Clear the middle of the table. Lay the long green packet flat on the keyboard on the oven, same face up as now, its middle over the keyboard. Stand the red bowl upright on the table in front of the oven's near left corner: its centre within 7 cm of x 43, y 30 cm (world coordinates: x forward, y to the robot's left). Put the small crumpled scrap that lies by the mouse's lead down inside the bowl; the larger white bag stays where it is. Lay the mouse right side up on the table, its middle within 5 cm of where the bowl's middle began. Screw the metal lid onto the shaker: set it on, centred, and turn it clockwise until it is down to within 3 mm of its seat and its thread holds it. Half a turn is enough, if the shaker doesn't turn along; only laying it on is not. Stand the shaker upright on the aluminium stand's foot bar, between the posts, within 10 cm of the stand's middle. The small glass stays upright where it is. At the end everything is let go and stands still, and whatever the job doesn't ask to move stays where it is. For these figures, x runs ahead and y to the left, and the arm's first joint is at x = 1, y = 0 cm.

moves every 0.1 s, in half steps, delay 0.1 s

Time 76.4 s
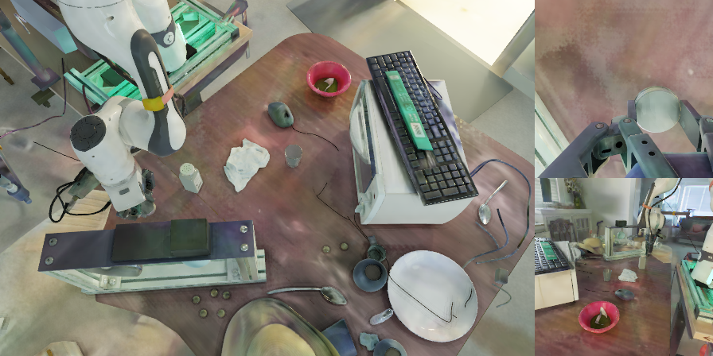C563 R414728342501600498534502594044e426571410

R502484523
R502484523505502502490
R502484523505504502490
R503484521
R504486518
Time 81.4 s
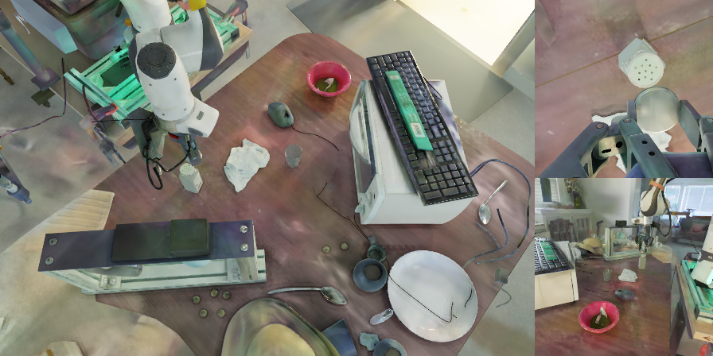C563 R446707371498600502457497590044e425553440

R475512474
R466520474
R464528475
R474534482
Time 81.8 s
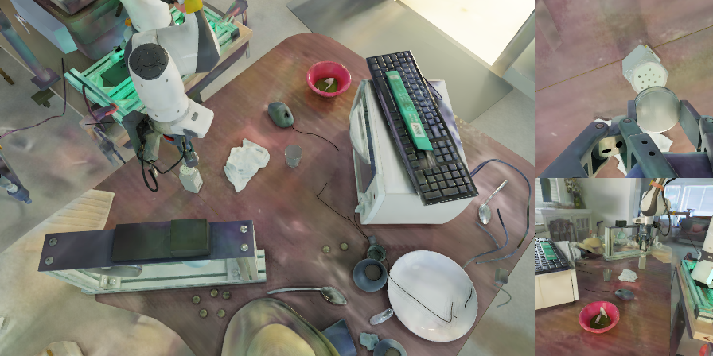C563 R444707369500600501456499590044e425553439

R483538484
R493538486
R498538487
R500536487
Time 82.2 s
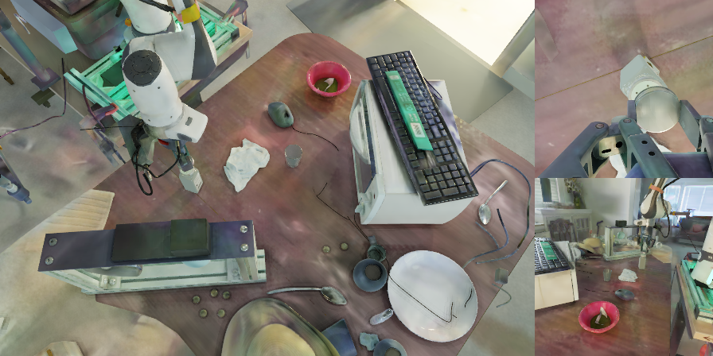C563 R441711368500600501456499590044e426555436

R500532487
R499532485
R498530486
R498530486
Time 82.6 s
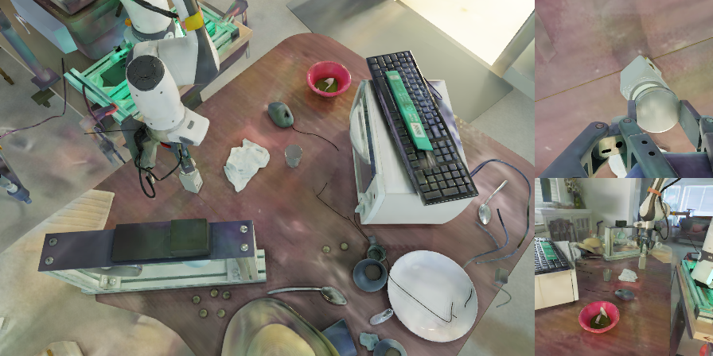C563 R441714368500600501456499590044e428556433

R498530487
R499528489
R499524489
R499518489
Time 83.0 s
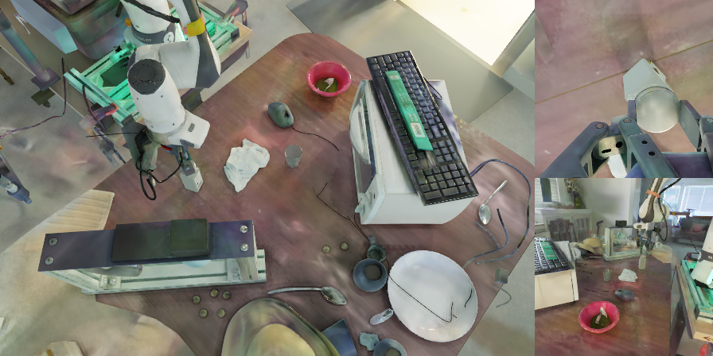C563 R441716368500600501456499590044e429557431

R497514490
R498514492
R498514492
R498514492
R498514492
R498514492
R498514492
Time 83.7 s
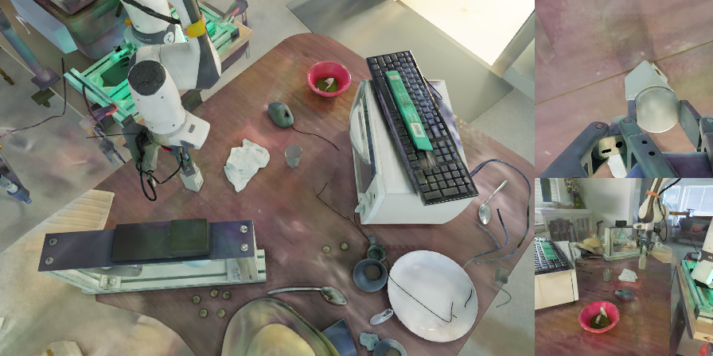C563 R441716367500600501456499590044e429557431

R497514493
R498514496
R497514499
R496514502
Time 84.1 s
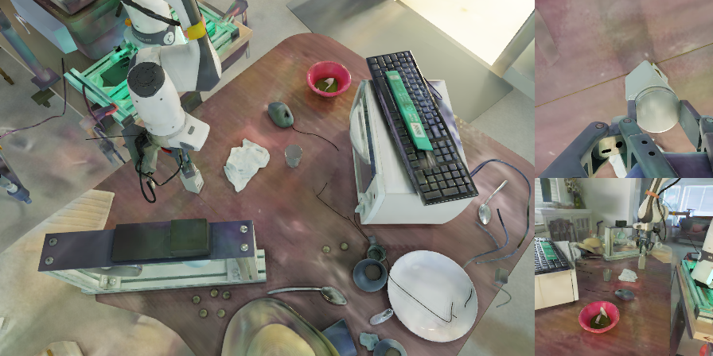C563 R441716366500600500456500590044e429558430

R495514504
R495514504
R495518504501510502490
R495522504501520502490
R495522504501536502490
R495522507501548502490
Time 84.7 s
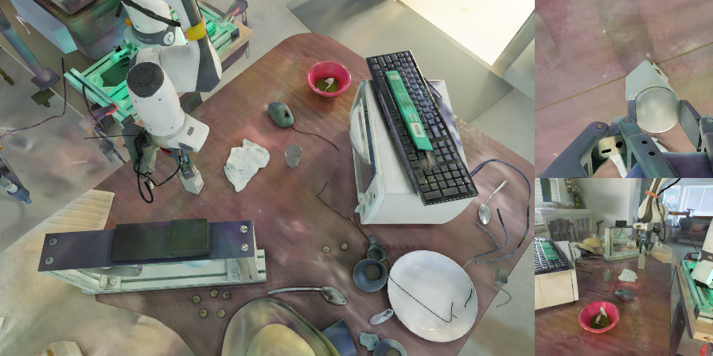C563 R441716365501600499461501592044e429558430

R496522511504556503490
R497522512504558503490
R496522515504560505490
R496522515504560505490
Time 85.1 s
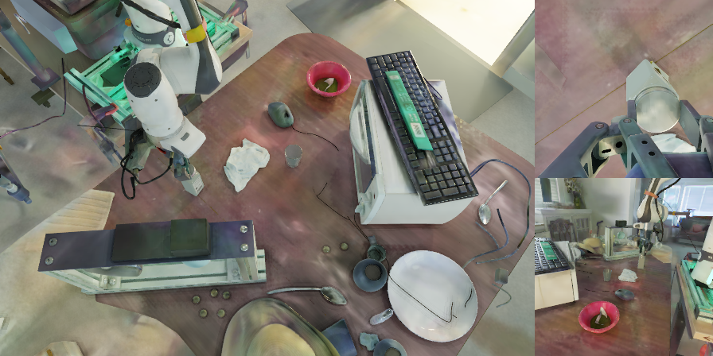C563 R441716364502600499485502599044e430558430

R496522515504560505490
R495522518504560505490
R495522518504560505490
R495522518507560505490
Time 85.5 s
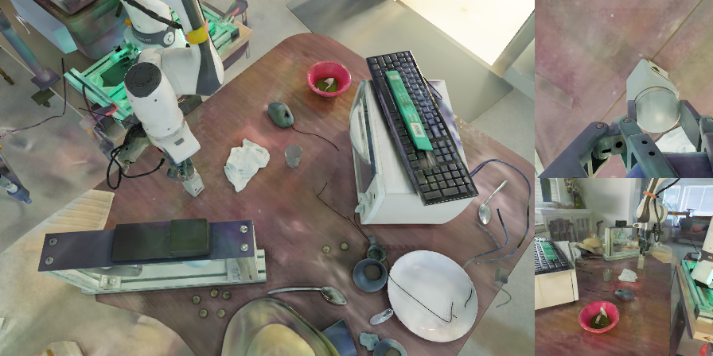C563 R442716364503600498514502599044e431558430

R496522520507562505490
R494522520507562505490
R495522522507562505490
R495522522506560504490
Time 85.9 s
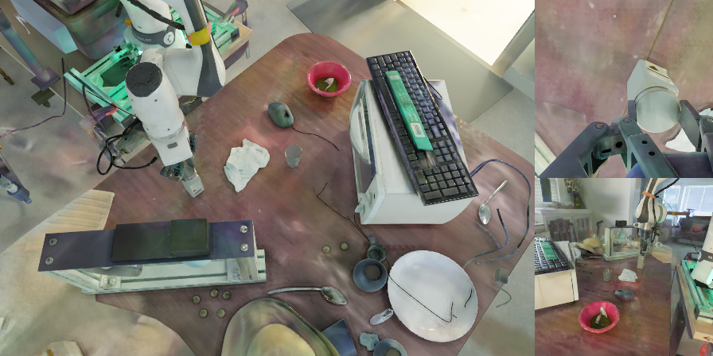C563 R442716363502600497543501590044e433559430

R495522522508560503490
R493522523509560505490
R493522523509560505490
R494522525509562505490
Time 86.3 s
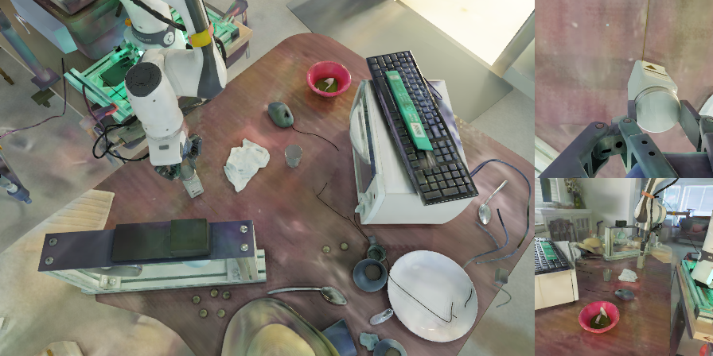C563 R442716363502600497567501575044e434559431

R495522527509562505490
R495522527509562505490
R498520528509560505490
R498520528511560504490
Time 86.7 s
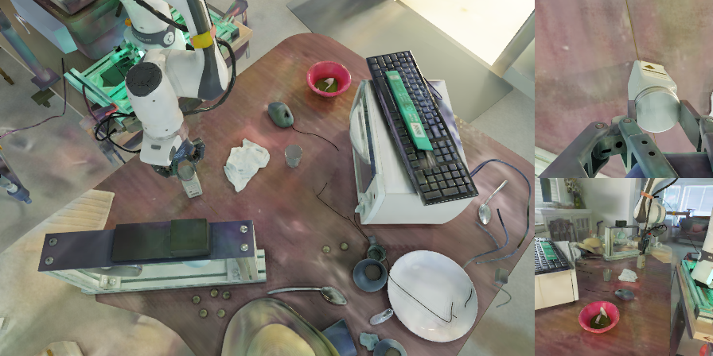C563 R441716362502600496586500552044e436559431

R498520528511560504490
R498520528510560502490
R498520528510562502490
R499520529511562504490
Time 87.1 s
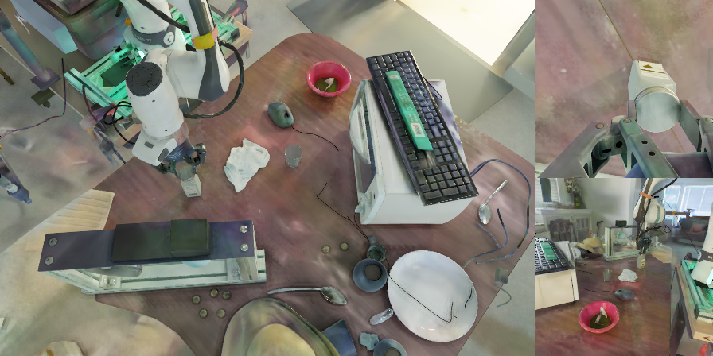C563 R441716362502600496597499525044e437559431

R499520529511562504490
R499520529511560504490
R499516529510560502490
R499510529512560501490
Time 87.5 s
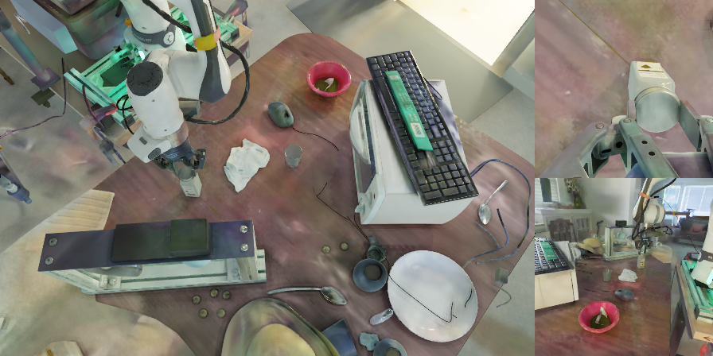C563 R441716362502600495600498496044e439560432

R499510529512566501490
R500510529512574501490
R502510528510578502490
R502510528509580500490
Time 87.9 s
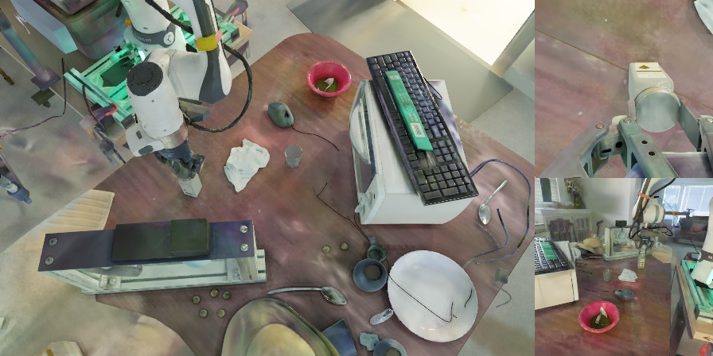C563 R440716362501600496591497459044e441560433

R501510526509580500490
R501512526511580499490
R503510525511580499490
R504506518508580498490
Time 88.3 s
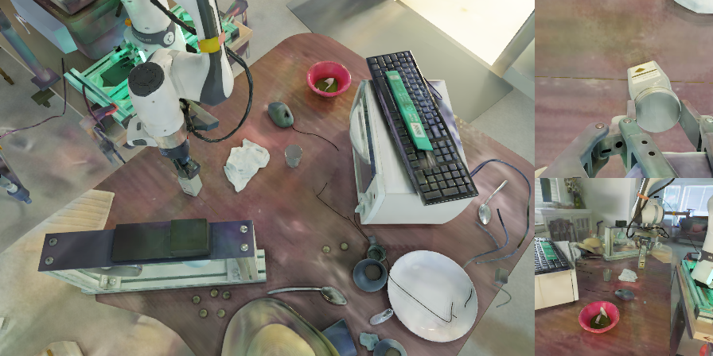C563 R440717364500600497572497431044e444561434

R506504517506580499490
R504504518506580499490
R506504517506570499490
R506504517508562498490
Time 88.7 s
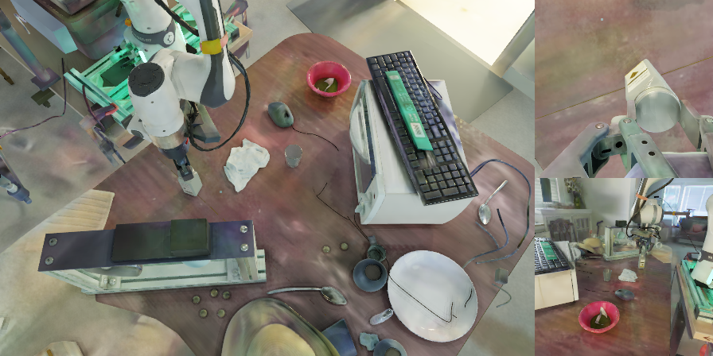C563 R440717364500600496541497409044e446562435

R504496518508542498490
R504486518509526500490
R504478518506514499490
R508470516506508499490
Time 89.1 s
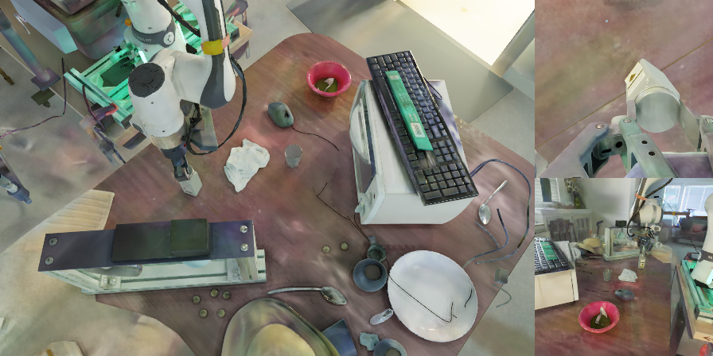C563 R440717364499600497522497403044e448562436

R510468517505506497490
R512470521506506495490
R513474523505506493490
R515478526507504492490
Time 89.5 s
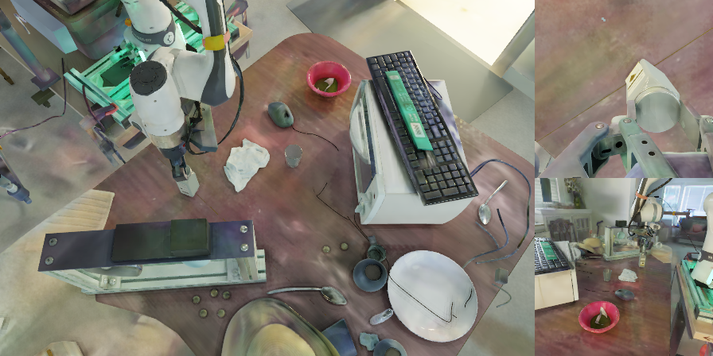C563 R439714362497600497521497402044e449562438

R515482526507504492490
R516484528507504492490
R516484528507504492490
R516484528507504492490
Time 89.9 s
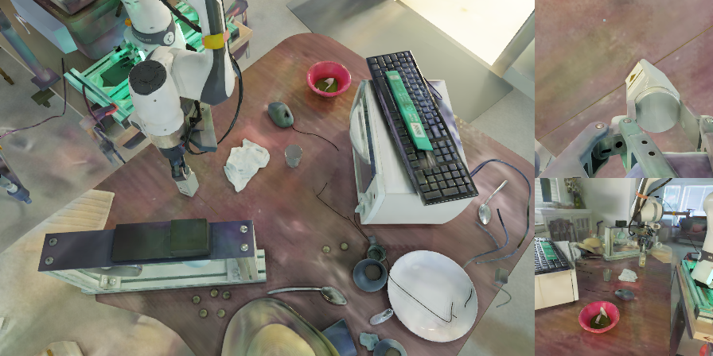C563 R439714362497600497521498402044e448561438

R516484528507504492490
R517484525507504492490
R517484525506504490490
R517484525506504490490
R517484525505504491490
R517484525505504491490
R517484525505504491490
R517484525505504491490
R517484525505504491490
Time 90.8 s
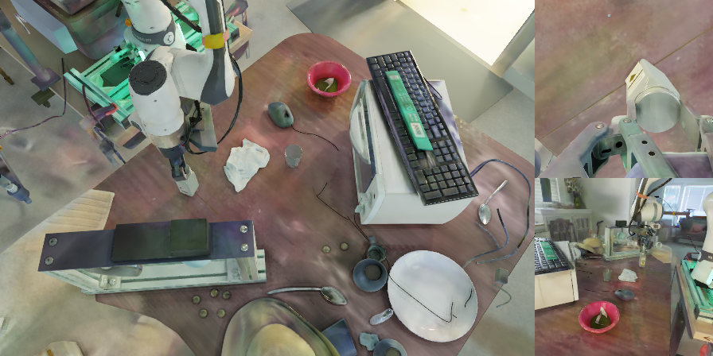C563 R439714363497600497520498402044e448561438

R516486524505502491490
R515486517505502493490
R512490507504502494490
R510492502
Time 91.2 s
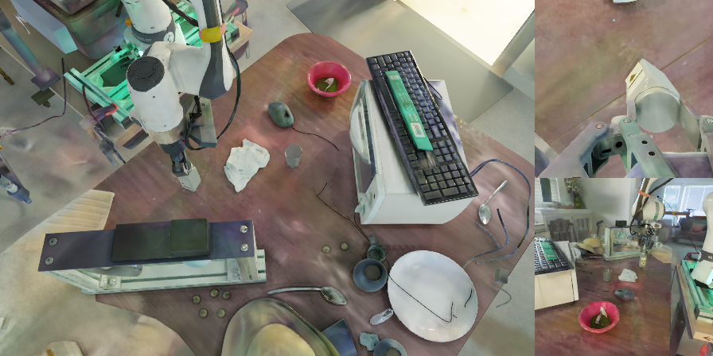C563 R440713366499600499519500402044e446559439

R506496499
R506496499
R504496498
R505496497
R505496497
R505504497
R505510497
R505518497
R505524497
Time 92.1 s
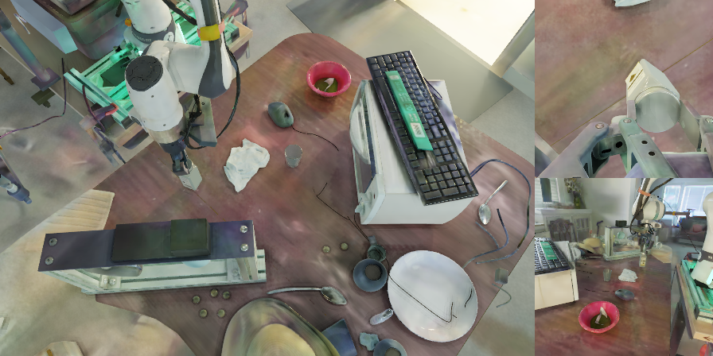C563 R440713366500600500518500402044e445559439

R501528493
R497530488
R494524483
R494518478495496503490
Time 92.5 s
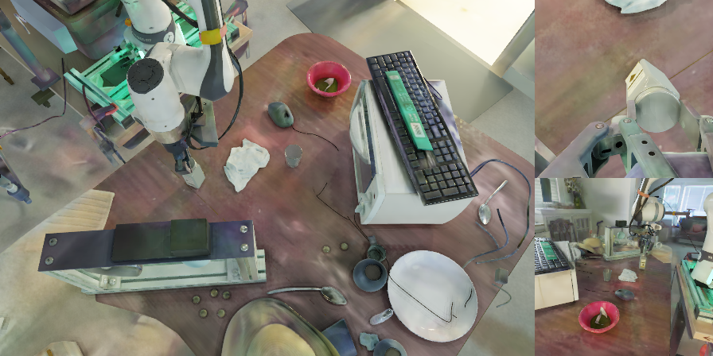C563 R441715369501600502517501402044e445560438

R496512478495496503540
R499510479495498503540
R499510479496498502540
R499510479496498502540
